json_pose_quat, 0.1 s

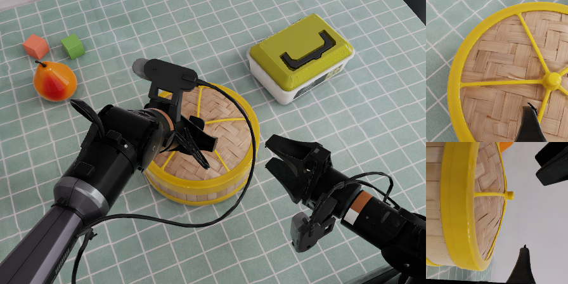R 253 -179 162, 90 42 -12, 11 5 99, 55. L 364 -72 157, 42 -42 -80, -71 -71 0, 41. Camera 0 41 772, 45 -21 -87, -42 -91 0
{"right": {"position": [0.253, -0.179, 0.162], "rotation": [0.356, 0.403, 0.631, 0.559], "gripper": 0.055}, "left": {"position": [0.364, -0.072, 0.157], "rotation": [0.121, 0.877, -0.364, 0.290], "gripper": 0.041}}

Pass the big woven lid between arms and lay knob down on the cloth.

{"right": {"position": [0.255, -0.178, 0.167], "rotation": [0.360, 0.397, 0.628, 0.564], "gripper": 0.054}, "left": {"position": [0.363, -0.076, 0.157], "rotation": [0.120, 0.875, -0.368, 0.291], "gripper": 0.040}}
